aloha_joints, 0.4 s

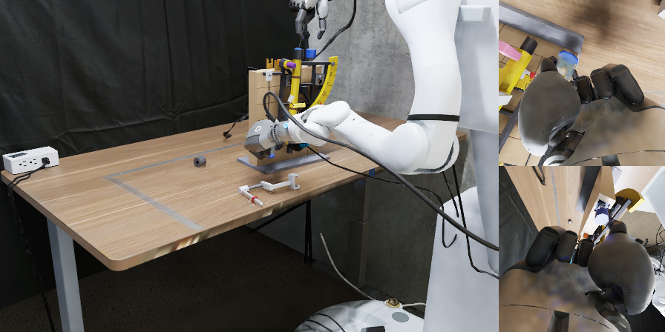R joints 34 -48 -83 -72 19 61 58, 511 -76 377, 0 -1 -100, -44 -90 1, 43, tips -85 -137 224, -81 -189 225, -38 -138 130, -17 -140 127, 0 -149 119. L joints 81 17 15 -127 42 32 -2, 472 139 74, 33 -54 -78, 79 60 -9, 37, tips -58 147 220, -59 197 221, -22 149 125, -2 151 121, 15 158 110. Camera -520 1135 496, 69 -64 -32, -68 -73 0
[1.420, 0.296, 0.256, -2.211, 0.727, 0.560, -0.029, 0.39, -0.058, 0.147, 0.220, -0.059, 0.197, 0.221, -0.022, 0.149, 0.125, -0.002, 0.151, 0.121, 0.015, 0.158, 0.110, 0.594, -0.837, -1.441, -1.257, 0.324, 1.065, 1.009, 0.45, -0.085, -0.137, 0.224, -0.081, -0.189, 0.225, -0.038, -0.138, 0.130, -0.017, -0.140, 0.127, 0.000, -0.149, 0.119]

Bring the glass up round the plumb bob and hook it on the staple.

[1.417, 0.294, 0.258, -2.190, 0.723, 0.551, -0.019, 0.00, -0.058, 0.147, 0.220, -0.059, 0.197, 0.221, -0.022, 0.149, 0.125, -0.002, 0.151, 0.121, 0.015, 0.158, 0.110, 0.594, -0.837, -1.441, -1.257, 0.324, 1.065, 1.009, 0.47, -0.085, -0.137, 0.224, -0.081, -0.188, 0.225, -0.038, -0.138, 0.130, -0.017, -0.140, 0.127, 0.000, -0.149, 0.119]
